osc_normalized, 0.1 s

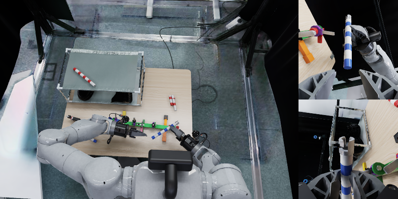R 291 -48 154, 67 72 -15, -4 -17 -98, 16. L 249 93 147, -13 -98 -17, -38 -11 92, 35. Camera -23 53 1304, 38 2 -92, 5 -100 0

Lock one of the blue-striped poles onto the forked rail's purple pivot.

[0.000, 0.000, 0.000, 0.000, 0.000, 0.000, 0.98, -0.004, -0.040, -0.008, -0.005, 0.001, -0.004, 0.10]
